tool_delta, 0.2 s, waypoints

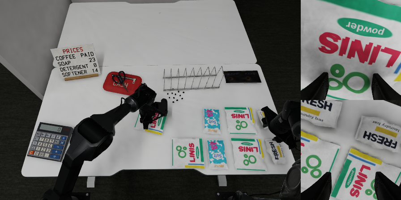R 464 718 245, 21 98 7, 33 0 -94, 51. L -31 834 361, -1 100 3, -4 3 -100, 52. Camera 861, -2 88 48, 100 2 0

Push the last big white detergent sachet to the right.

R500500500500500500501 L547506509498508497500
